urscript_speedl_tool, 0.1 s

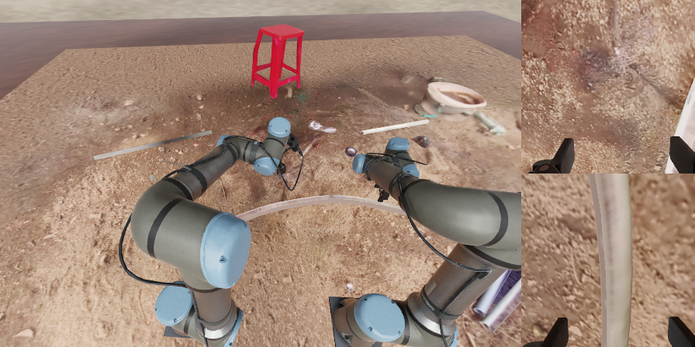R 594 863 595, 11 99 -11, 19 8 98, 88. L 67 727 667, 2 95 30, 49 25 -83, 88. Camera 994, 0 76 65, 100 -1 0

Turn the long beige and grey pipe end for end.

speedl(in_tool([0.000, 0.000, 0.000, 0.00, 0.00, 0.00]), a=5) # right
rq_move(0) # right
speedl(in_tool([0.303, 0.360, 0.193, 0.09, -0.01, 0.73]), a=5) # left
rq_move(0) # left
